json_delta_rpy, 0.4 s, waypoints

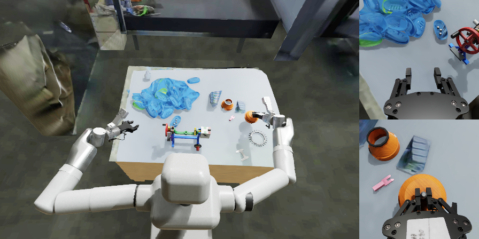R 616 -494 127, 70 18 -69, 19 -98 -6, 10. L 435 307 240, 65 -48 -59, -58 -82 3, 39. Camera -122 19 1243, 51 1 -86, 3 -100 1

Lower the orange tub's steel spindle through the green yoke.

{"right": {"position": {"x": -36.5, "y": 25.3, "z": 44.3}, "rotation": {"roll": 11.0, "pitch": 1.4, "yaw": 0.0}, "grip": 0.00}, "left": {"position": {"x": -3.2, "y": -22.4, "z": 10.7}, "rotation": {"roll": -4.7, "pitch": -4.3, "yaw": -8.5}, "grip": 0.43}}
